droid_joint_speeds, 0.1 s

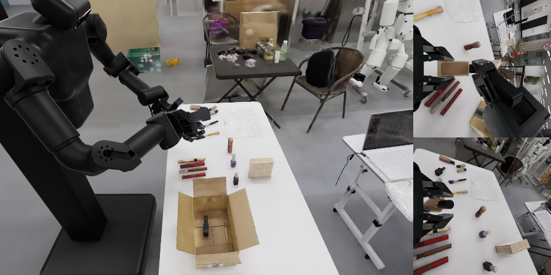R joints -41 -24 68 -93 -102 13 -46, 472 68 167, 51 46 -73, 8 -87 -49, 38. L joints -4 41 -42 -106 36 17 14, 431 99 116, 75 -43 -50, -50 -87 0, 33. Camera 492 -793 860, 0 77 -64, 100 -1 0

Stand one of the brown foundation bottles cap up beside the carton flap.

[-0.01, 0.02, 0.00, 0.04, 0.00, 0.00, 0.02, 0.67, 0.00, 0.00, 0.00, 0.00, 0.00, 0.00, 0.00, 1.00]
